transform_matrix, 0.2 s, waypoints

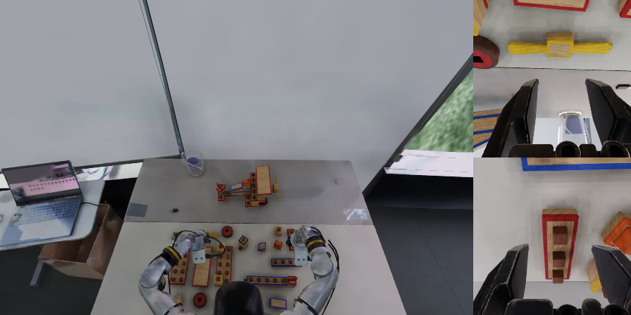R 338 -246 45, 25 -1 -97, 4 100 0, 49. L 367 149 84, 51 1 -86, -2 100 0, 37. Camera -67 -1 1086, 65 -1 -76, -3 -100 -2
right matrix: -0.966 0.042 0.255 0.338 0.040 0.999 -0.013 -0.246 -0.255 -0.002 -0.967 0.045; gripper: 0.049
left matrix: -0.862 -0.019 0.506 0.367 -0.014 1.000 0.013 0.149 -0.507 0.005 -0.862 0.084; gripper: 0.037

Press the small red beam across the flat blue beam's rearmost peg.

right matrix: -0.966 0.042 0.255 0.338 0.040 0.999 -0.013 -0.246 -0.255 -0.003 -0.967 0.045; gripper: 0.050
left matrix: -0.862 -0.016 0.507 0.367 -0.011 1.000 0.013 0.149 -0.507 0.006 -0.862 0.084
